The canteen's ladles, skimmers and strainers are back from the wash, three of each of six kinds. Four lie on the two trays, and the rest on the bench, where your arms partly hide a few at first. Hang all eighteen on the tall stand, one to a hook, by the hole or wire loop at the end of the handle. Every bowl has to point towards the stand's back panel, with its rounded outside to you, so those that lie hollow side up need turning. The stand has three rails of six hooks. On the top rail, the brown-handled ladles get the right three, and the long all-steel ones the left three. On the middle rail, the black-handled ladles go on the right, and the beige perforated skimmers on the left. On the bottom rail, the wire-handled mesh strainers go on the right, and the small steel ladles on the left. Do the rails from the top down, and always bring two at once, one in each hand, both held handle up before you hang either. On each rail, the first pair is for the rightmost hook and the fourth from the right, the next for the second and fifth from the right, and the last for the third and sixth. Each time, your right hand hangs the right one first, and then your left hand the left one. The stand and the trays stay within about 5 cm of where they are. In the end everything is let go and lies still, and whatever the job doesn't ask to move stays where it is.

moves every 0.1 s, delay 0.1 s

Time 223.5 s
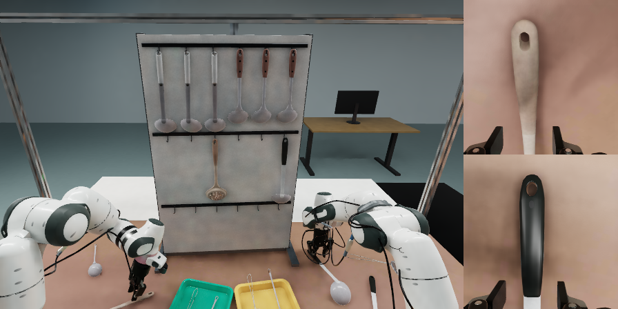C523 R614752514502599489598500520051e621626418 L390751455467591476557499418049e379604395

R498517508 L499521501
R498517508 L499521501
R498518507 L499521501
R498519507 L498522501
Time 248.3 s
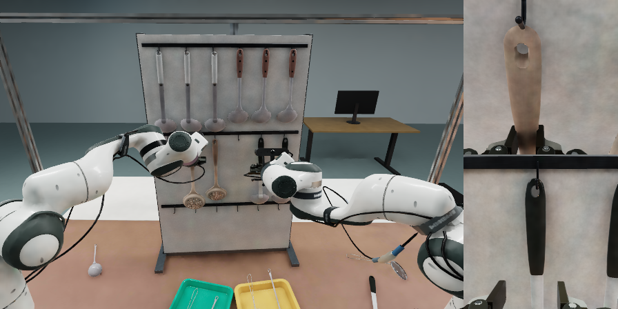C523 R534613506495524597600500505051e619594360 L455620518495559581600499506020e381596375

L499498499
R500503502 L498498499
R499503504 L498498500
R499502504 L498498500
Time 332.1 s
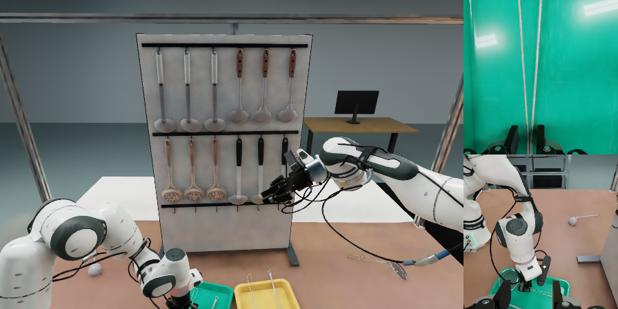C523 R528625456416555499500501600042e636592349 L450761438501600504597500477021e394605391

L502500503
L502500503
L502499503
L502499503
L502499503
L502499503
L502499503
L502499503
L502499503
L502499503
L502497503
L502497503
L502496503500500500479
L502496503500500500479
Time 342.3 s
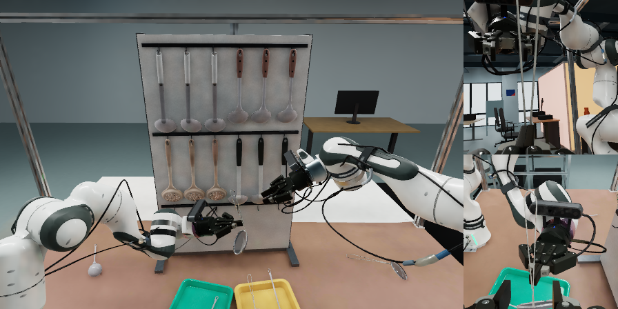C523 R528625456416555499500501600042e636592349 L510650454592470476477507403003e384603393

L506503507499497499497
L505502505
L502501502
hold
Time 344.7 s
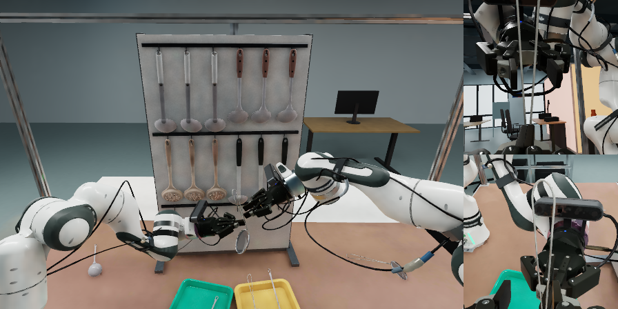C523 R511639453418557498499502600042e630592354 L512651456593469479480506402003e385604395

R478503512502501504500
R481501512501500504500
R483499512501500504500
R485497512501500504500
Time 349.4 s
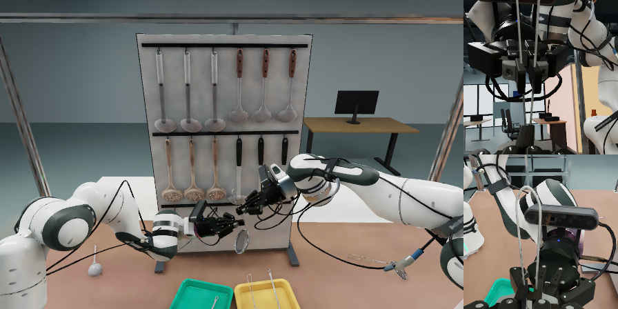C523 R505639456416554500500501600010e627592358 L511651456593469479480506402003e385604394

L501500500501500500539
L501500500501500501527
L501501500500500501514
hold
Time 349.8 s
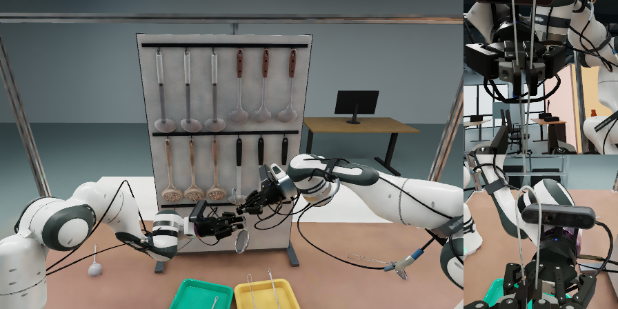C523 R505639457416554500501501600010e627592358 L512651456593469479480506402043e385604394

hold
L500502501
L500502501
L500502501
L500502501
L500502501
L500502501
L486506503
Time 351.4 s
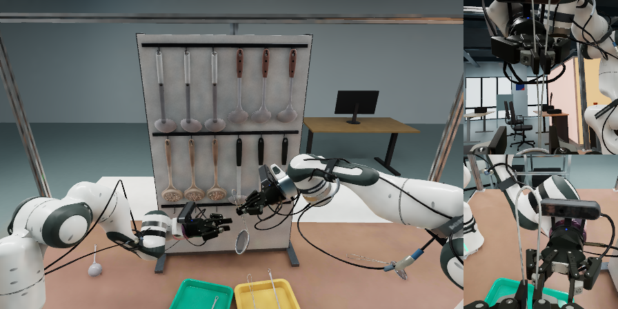C523 R506641457417556500502503600010e627592358 L497659462595474482482502402038e381603393

R526542514492516482490 L480520492487492518500
R527545515492517481490 L486519491486490520500
R527545516493518481490 L489519490486490520500
R527543518494519482490 L492518489486489520500
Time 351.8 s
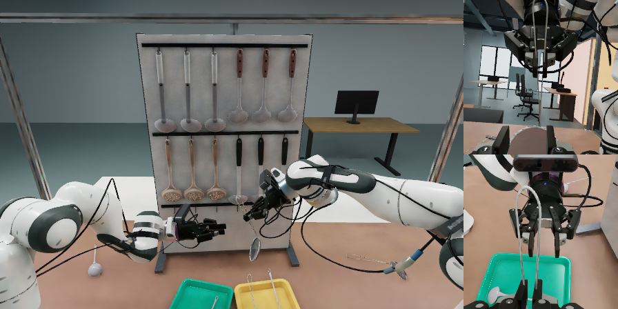C523 R515652460429571505517511598010e627592358 L493666463599492492491487401038e379599384

R527543519495519482490 L494519489486489519500
R527542520496520483490 L495519490485489519500
R526542521496520483490 L495520491485489519500
R526540522498520483490 L494520491485490519500
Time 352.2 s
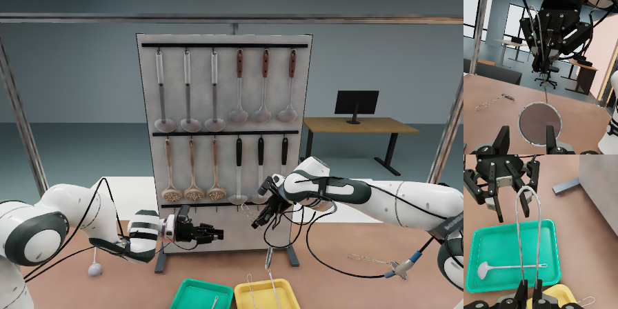C523 R524663464444582511537513592010e626592358 L491672462599514503507473404038e379595373

R527538523499521484490 L494521490486491519500
R527535524501521485490 L494522490486491519500
R527533524502522486490 L494523491485491519500
R527531524503522486490 L495524490485491520500
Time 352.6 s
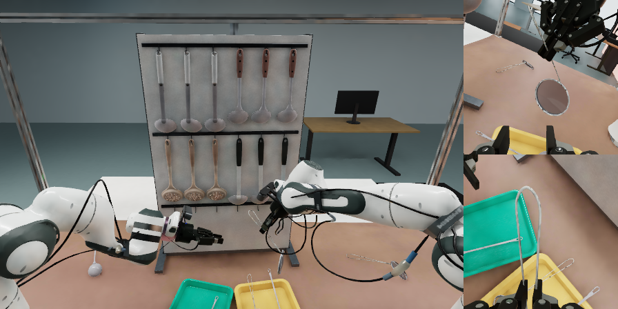C523 R533673469462591518557508582010e625593360 L490678461593535510524463410038e379594367

R526529524504522487490 L496523491485491520500
R525527524506521488490 L497522492485491519500
R525525525508521489490 L499521493485491518500
R524524525510521490490 L499522494485491518500
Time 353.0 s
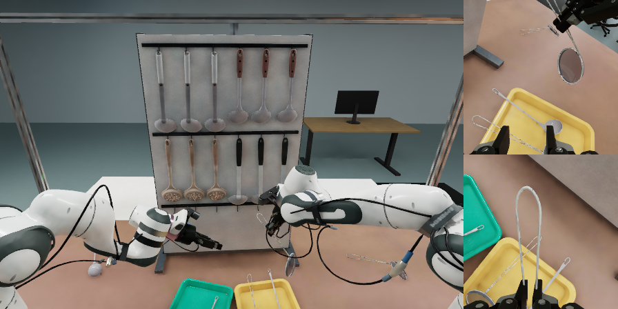C523 R543680475481594527574496567010e623593362 L487685460582556513541458419038e380594364

R523522525511521491490 L499523494485491519500
R521521524512520493490 L500525494485491519500
R520519524513520494490 L501527495485491518500
R518518524515519496490 L502529496484491518500
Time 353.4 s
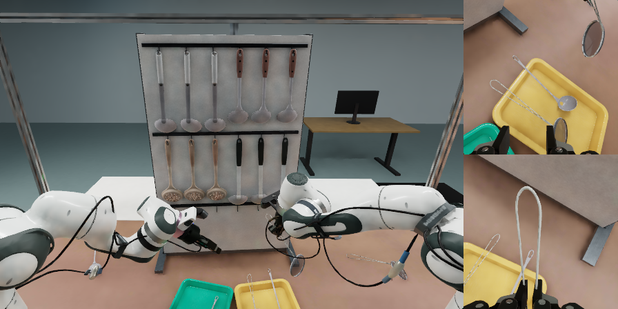C523 R552686481499592538586482547010e622593364 L485690458566574512559459430038e381594364

R516517524516518497490 L503532497484491518500
R513516523518517499490 L503533498483491518500
R511515522519516501490 L503534498482491518500
R507515520519514503490 L502535497480491518500
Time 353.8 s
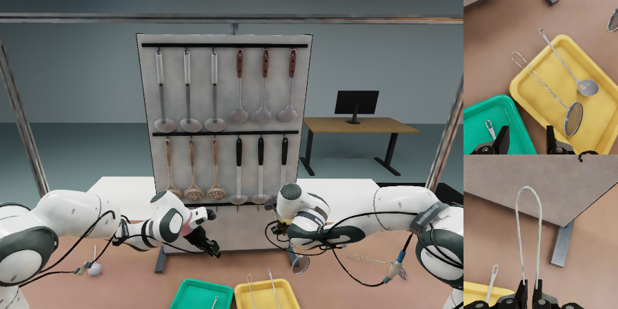C523 R560689488513584553593471523010e622594366 L484695458549587510574465442038e382595368

R505516519520512504490 L501534497480491519500
R501516517520510507490 L500534497480492519500
R498516515520508509490 L500534497480492520500
R494518512520506512490 L500534497480491520500
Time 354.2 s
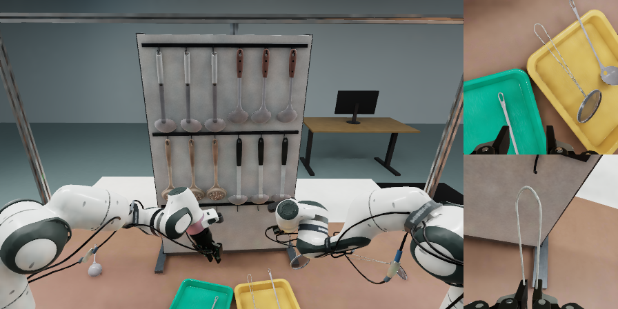C523 R565691495520571567596471502010e621595369 L483702457530595501585474455038e385597377

R491519510519504513490 L500535496480491521500
R487522507518502516490 L500539495480491521500
R485524504516499518490 L499543494480491521500
R483523514512497517490 L498550493481492520500
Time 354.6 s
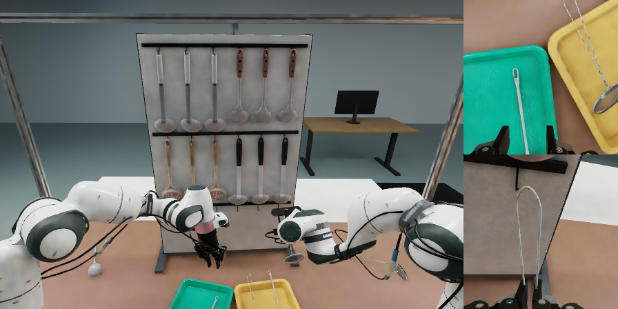C523 R565695499517556581598485491010e620596372 L482709455511599489594486468038e389602388

R484522522508497514490 L498553492483493517500
R485519527505496511490 L497551491486495515500
R484515529503496508490 L497545490489497511500
R483513527501496505490 L496537490492499508500
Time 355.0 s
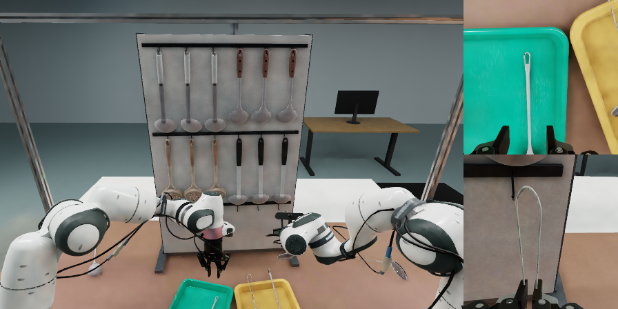C523 R564698506511550586599497489010e619597377 L481722454500598478597495476038e395609397

R483512522499496503490 L495529491494500506500
R483511518499495502490 L494524491495500505500
R484510514499495502490 L494521492495500505500
R485510511499495502490 L495520492496501505500
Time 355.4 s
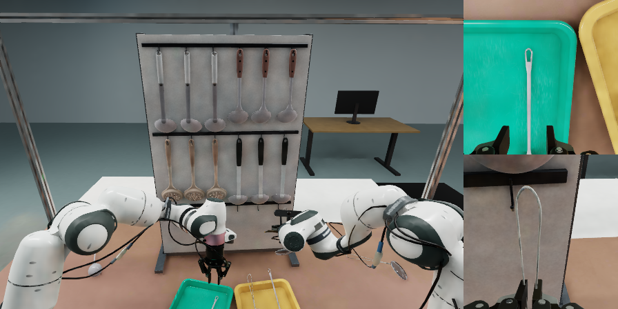C523 R563698512511549587599498489010e618599382 L481727453498597476597497478038e397612400

R486510510499495502490 L495521492496501504500
R486510509499495502490 L495522492496501504500
R486510509498495502490 L495523492496501504500
R486510507498495502490 L495521493496501504500
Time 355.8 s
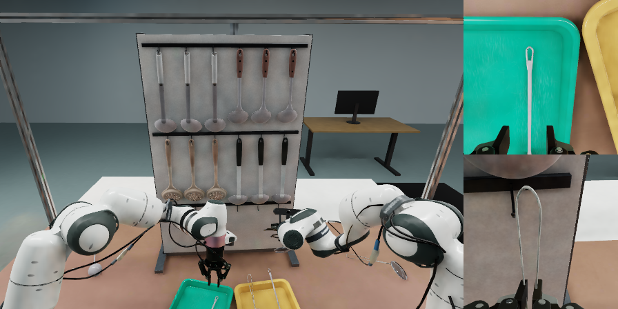C523 R563698515510549587599499489010e617600384 L481729452496597475597498478038e398613401

R487510504498495501490 L496518494496501503500
R487511502498495501490 L496516495497501503500
R487511500498495501490 L497514495497501503500
R488510500498495501490 L497513496497501503500
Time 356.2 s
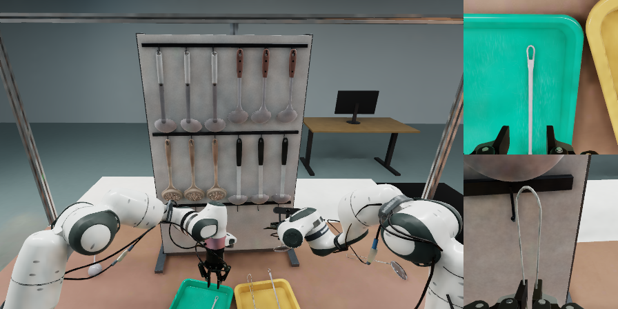C523 R563698516510549587599499489010e617601385 L481730451496597474598498478038e398614402

R488510499498495501490 L497513495497501502500
R490508500499496500490 L497512496497501502500
R493506500 L498508497
R495503500 L499503499
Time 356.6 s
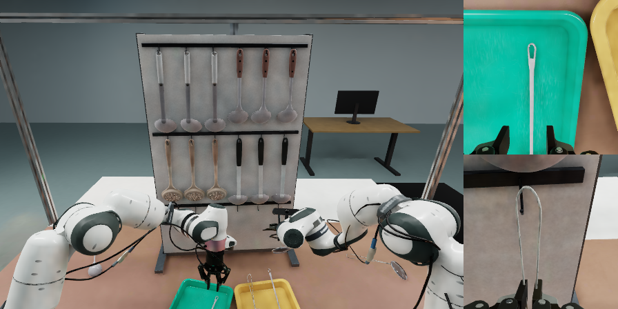C523 R561701516507550586600499493010e617601386 L480734450494596473597499477038e399615403

R497500500
R498498499 L499496500
R499498499 L499496500
R500498499 L499497499
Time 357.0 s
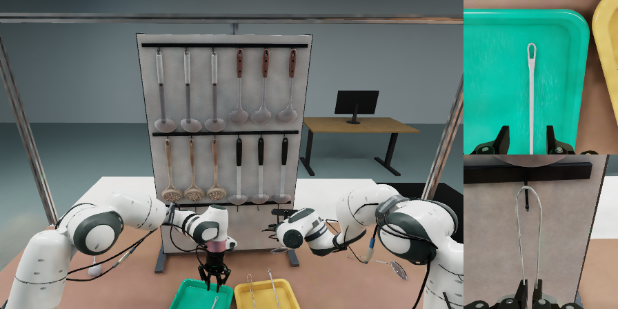C523 R560701516506550586600500493010e616602387 L480734450494596472597500477038e399616404

R501499499 L499499499
R502499499 L499499499
R502499499
R502499499
R501499499
R501499499
R501499499
R501499499
R501499499
R501499499
R501499499
R501499499
R501499499
R501499499 L497514495
R501499499 L496528491
R501499499 L496530491
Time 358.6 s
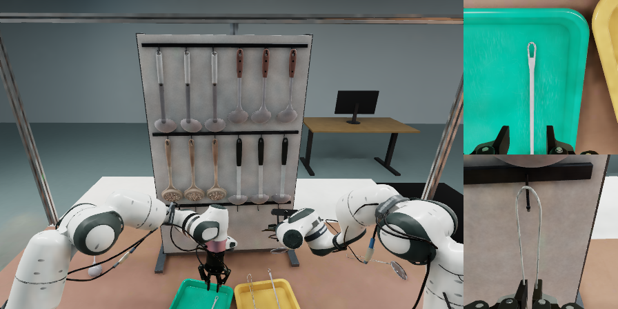C523 R560701516506550586600500493010e616602387 L479735449493595471597500477038e400616404

R501499499 L499539490
R501499499 L501542491
R501499499 L503541493
R501499499 L504539494
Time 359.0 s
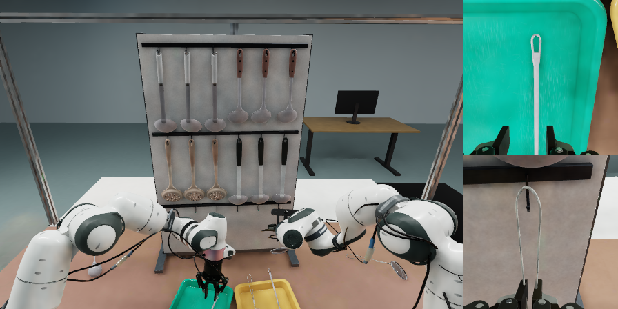C523 R560701516506550586600500493010e616602387 L477744446492595471597501476038e400617405

L505534496
L505529497
L505522499
L505519499
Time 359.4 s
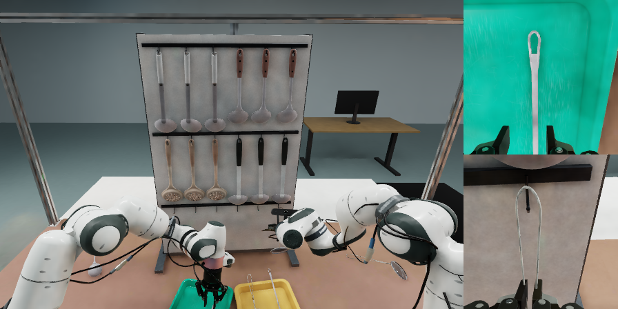C523 R560701516506550586600500493010e616602387 L477751444492595471597501475038e401619406

L505518500
L506518500
L506518499
L506519499
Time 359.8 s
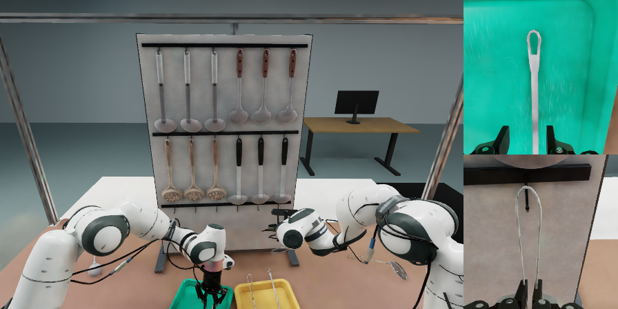C523 R560701516506550586600499493010e616602387 L476754443492595471597501475038e402620407

L506519499
L506517500
L506514500
L506512501
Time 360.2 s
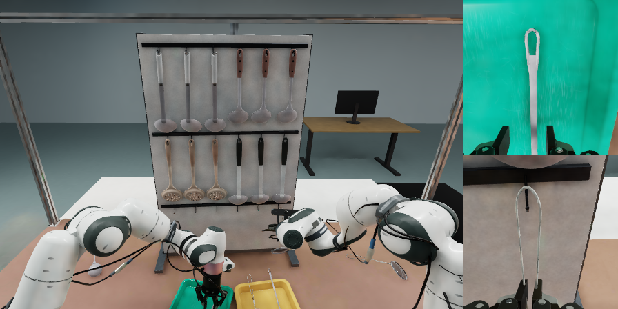C523 R560701516506550586600499493010e616601387 L476756443492595471597500475038e403621407

L506510501
L506510502
L506509502
L505509501
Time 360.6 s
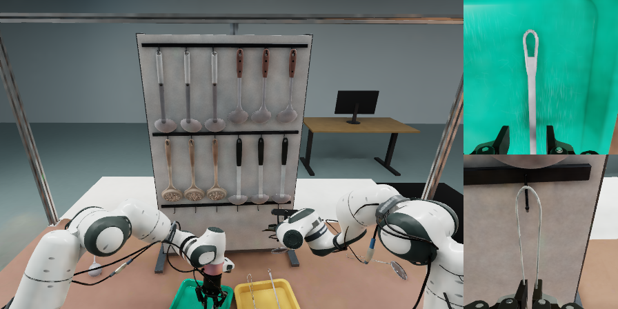C523 R560701516506550586600499493010e616601387 L477757443493596471597500475038e403621408

L503507500
L502504500
hold
L500498501
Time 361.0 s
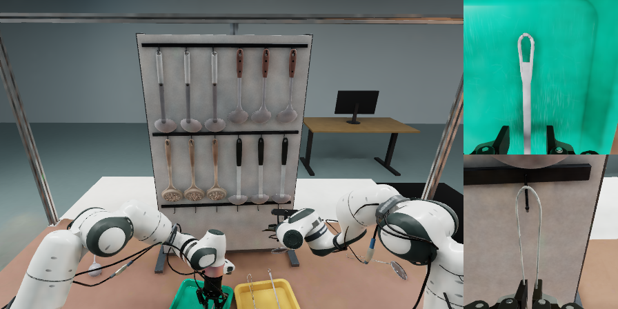C523 R560701516506550586600499493010e616601387 L478760443494596472597500477038e403622408

L500497501
L500497501
L500497501
L500497501
L500497501
L500498501
L499498500
L499498499
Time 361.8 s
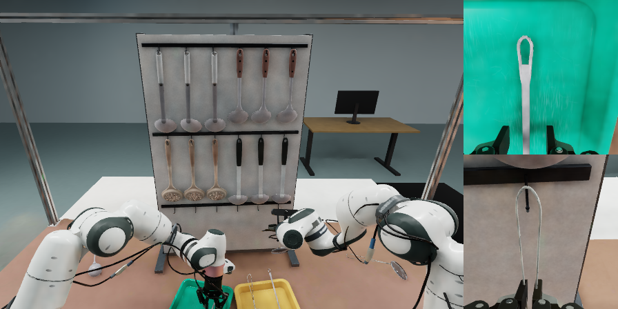C523 R560701516506550586600499493010e616601387 L478759443494596472597500477038e403622408

L498499499
L498499499
L498499499
L498499499
L498499499
L498499499
L498499499
L498499499500500501462
L498499499500500501462
L499499499500500501463
L499499499500500500479
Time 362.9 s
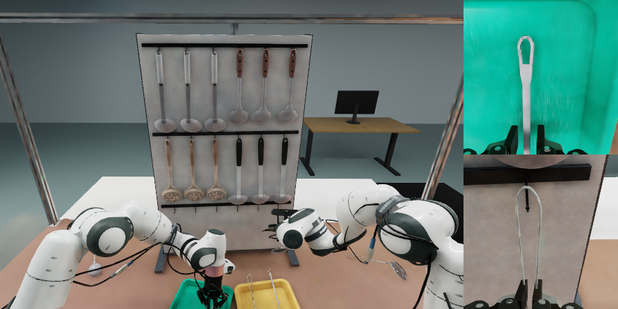C523 R560701516506550586600499493010e616601387 L478759443493596472597500477006e403622408

L500499500500500500494
L500499500500500500494
L500499499500500500494
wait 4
L500488499
L500477499
L500466499
L501459499
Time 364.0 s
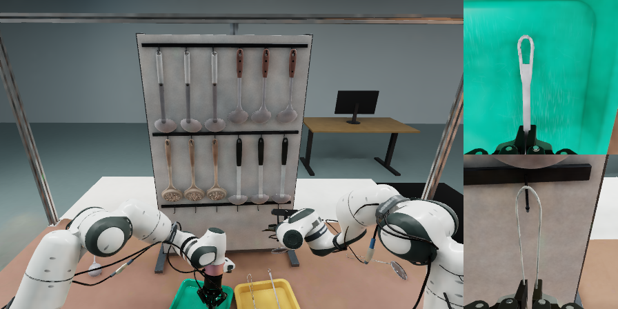C523 R560701516506550586600499493010e616601387 L477755444492596473597501476006e402620406

L502457497
L503457495
L504471493497499498494
L504484493497498497494
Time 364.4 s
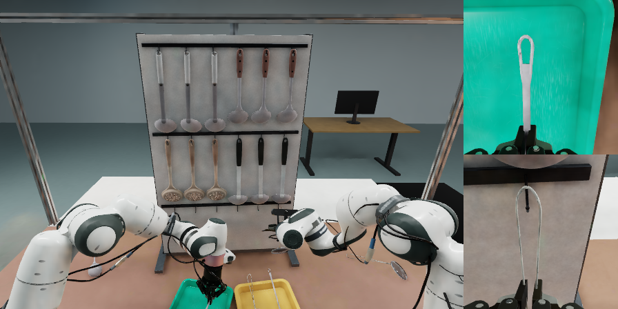C523 R560701516506550586600499493010e616601387 L477742444490596475597503475006e400615402

L504495493496498497494
L505501493496498497494
L505502494496498497494
L506501495496498497494
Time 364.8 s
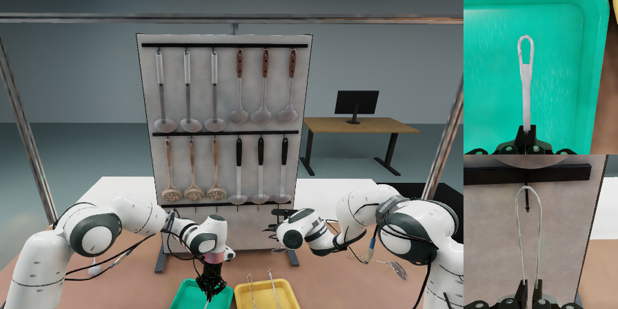C523 R560701516506550586600499493010e616601387 L476741444490596475597503476006e400613401

L505501497497499497494
L504501499498499498494
L503502500
L503503500
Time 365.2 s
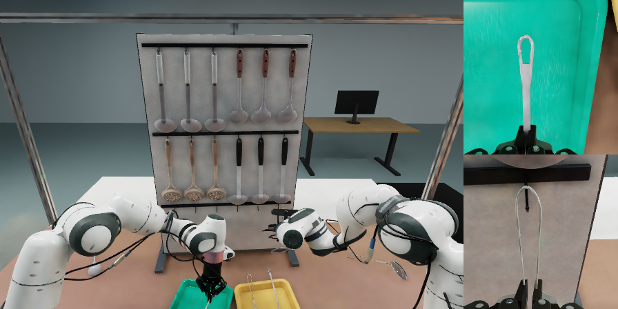C523 R560701516506550586600499493010e616601387 L477740443492596472598501478006e399613401

L503503500
L503503500
L502503501
L502502502
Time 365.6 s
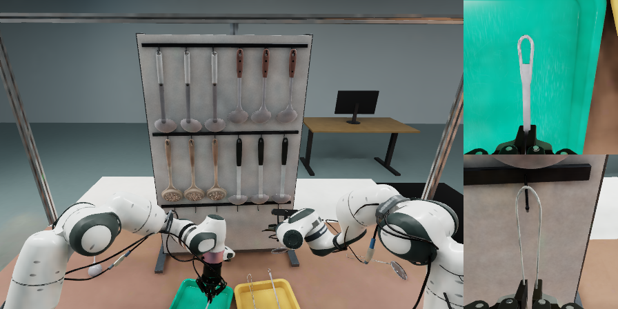C523 R560701516506550586600499493010e616601387 L477741442492596472597501477006e399614401

L502501502
L502500503
L503500503
L503500503
L502500502
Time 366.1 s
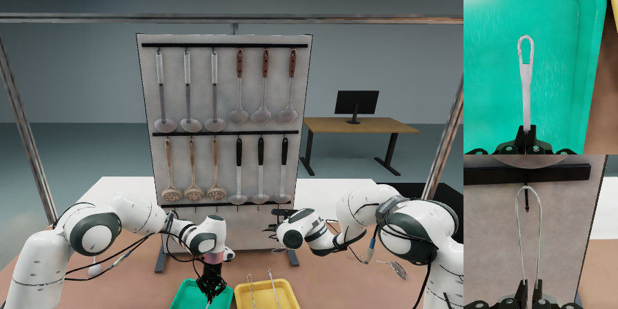C523 R560701516506550586600500493010e616601387 L477741442493596472597501477006e399614402

L501501502
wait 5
L500484502501500500494
L500469504503500500494
L499460512510499499494
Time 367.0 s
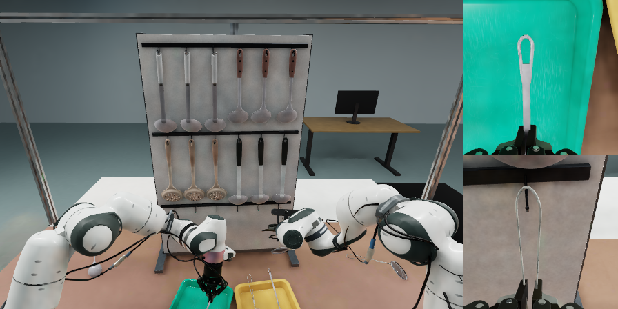C523 R560701516506550586600500493010e616601387 L479740444494596473597500477006e399613401

L496453517517498500494
L493456520523497500494
L490464523528496501494
L487472523529495502494
